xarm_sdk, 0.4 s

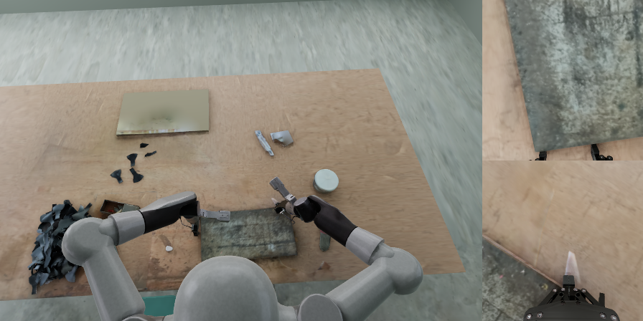R 455 -234 17, 39 26 -88, 54 -84 0, 0. L 387 147 16, 0 -1 -100, -100 8 0, 69. Camera 80 -37 1216, 46 -3 -89, -7 -100 0
right.set_servo_cartesian([454.8, -234.1, 17.5, -179.9, -28.0, 32.9])
right.set_gripper_position(0)
left.set_servo_cartesian([387.1, 147.2, 15.6, -179.9, -0.4, -94.9])
left.set_gripper_position(842)

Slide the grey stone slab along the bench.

right.set_servo_cartesian([450.3, -237.0, 16.8, -180.0, -27.8, 33.0])
left.set_servo_cartesian([388.5, 145.9, 15.5, -179.8, -0.3, -95.7])
left.set_gripper_position(850)
